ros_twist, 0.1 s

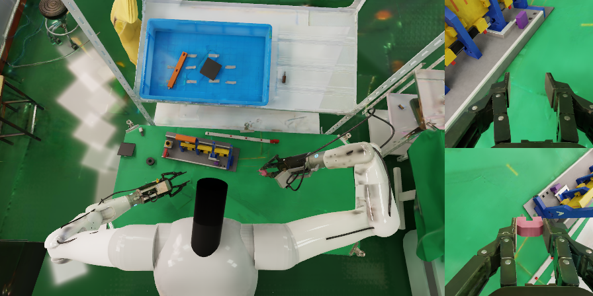R 283 -234 237, 3 60 -80, 69 57 45, 30. L 295 126 61, 45 -78 -43, -89 -38 -23, 40. Camera 40 -42 1347, 30 -1 -95, -1 -100 1

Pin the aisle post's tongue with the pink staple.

right_twist: {linear: {x: 0.075, y: 0.154, z: -0.101}, angular: {x: -0.53, y: 0.09, z: 0.51}}
right_gripper: {position: 0.000}
left_twist: {linear: {x: -0.011, y: -0.076, z: -0.033}, angular: {x: 0.00, y: 0.01, z: -0.12}}
left_gripper: {position: 0.042}
